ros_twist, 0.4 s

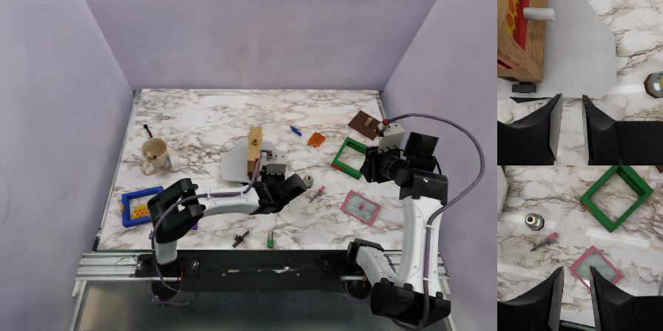R 236 -317 240, 72 16 -67, 23 -97 1, 29. L 275 -43 93, 87 -6 -49, -5 -100 3, 21. Camera -162 46 951, 50 -1 -87, -1 -100 1

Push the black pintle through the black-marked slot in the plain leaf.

right_twist: {linear: {x: 0.000, y: 0.000, z: 0.000}, angular: {x: 0.00, y: 0.00, z: 0.00}}
right_gripper: {position: 0.029}
left_twist: {linear: {x: -0.121, y: 0.054, z: 0.046}, angular: {x: 0.03, y: 0.10, z: -0.35}}
left_gripper: {position: 0.023}
